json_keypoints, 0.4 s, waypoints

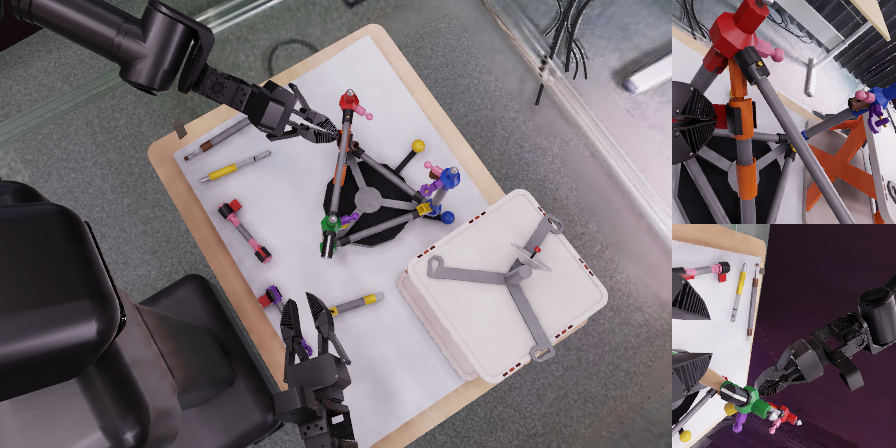R 276 -83 213, 30 92 -25, 92 -21 32, 27. L 476 161 166, 62 -53 -58, -78 -45 -43, 0. Camera 270 -193 1102, 13 21 -97, 85 -53 0
{"right": {"points": [240.0, -193.6, 242.7, 254.0, -77.9, 205.5, 297.5, -88.0, 220.5]}, "left": {"points": [401.8, 224.5, 236.3, 468.2, 156.9, 162.0, 483.9, 165.9, 170.6]}}

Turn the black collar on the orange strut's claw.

{"right": {"points": [240.0, -193.6, 242.7, 253.4, -77.8, 205.3, 298.2, -88.2, 220.7]}, "left": {"points": [391.3, 227.8, 243.7, 457.1, 160.1, 169.0, 473.3, 169.2, 177.8]}}
